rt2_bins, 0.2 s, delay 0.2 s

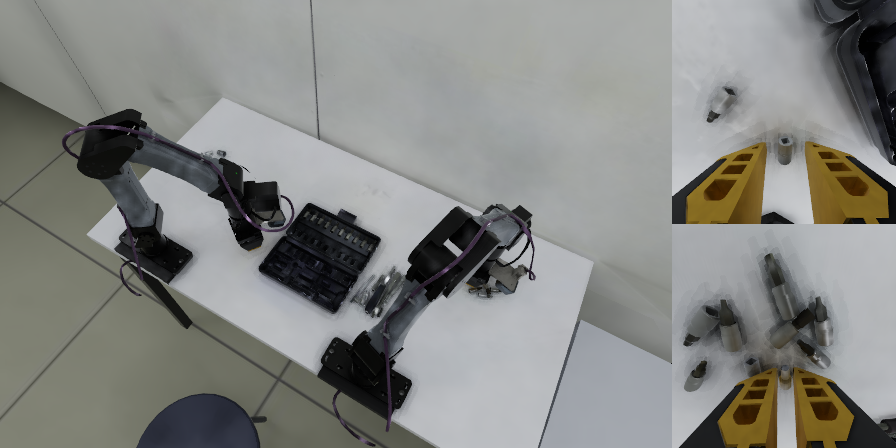R 339 -422 13, -5 2 -100, -100 -2 5, 11. L 146 113 18, 2 -2 -100, -57 -82 1, 33. Camera -239 -376 1035, 45 27 -85, 51 -86 0

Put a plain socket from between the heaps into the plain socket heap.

0 128 128 128 128 128 127 238 128 128 128 127 128 128 164
